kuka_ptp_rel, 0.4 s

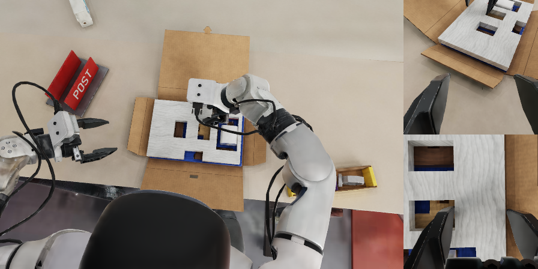R joints -84 -29 77 35 35 23 55, 336 17 35, -2 45 -89, 99 10 2, 52. L joints 27 75 19 -11 -51 2 -56, 217 212 92, 48 -74 -47, -84 -54 0, 60. Camera 83 -21 684, 29 6 -96, 19 -98 0

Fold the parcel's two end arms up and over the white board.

R: PTP_REL {A1 -3.45, A2 -2.92, A3 -0.94, A4 -4.28, A5 1.68, A6 3.85, A7 1.62}
R: GRIP(64.9)
L: PTP_REL {A1 -26.50, A2 -1.42, A3 -19.46, A4 16.47, A5 6.25, A6 -1.79, A7 -9.88}
L: GRIP(16.3)
